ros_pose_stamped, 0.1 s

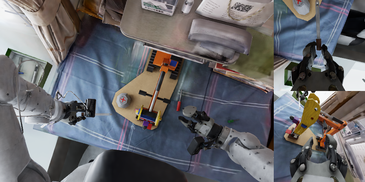R 330 -140 235, 25 96 -14, 68 -7 73, 39. L 229 245 137, 9 -39 -91, -97 -26 1, 16. Camera 218 8 1192, 16 4 -99, 27 -96 0
right_pose: {position: {x: 0.3304, y: -0.1400, z: 0.2353}, orientation: {x: -0.362, y: -0.664, z: -0.634, w: 0.159}}
right_gripper: {position: 0.0393}
left_pose: {position: {x: 0.2292, y: 0.2452, z: 0.1373}, orientation: {x: 0.776, y: -0.596, z: 0.161, w: 0.130}}
left_gripper: {position: 0.0155}

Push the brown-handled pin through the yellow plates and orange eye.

right_pose: {position: {x: 0.3268, y: -0.1436, z: 0.2313}, orientation: {x: -0.385, y: -0.652, z: -0.624, w: 0.194}}
right_gripper: {position: 0.0399}
left_pose: {position: {x: 0.2455, y: 0.2281, z: 0.1581}, orientation: {x: 0.757, y: -0.620, z: 0.160, w: 0.132}}
left_gripper: {position: 0.0000}
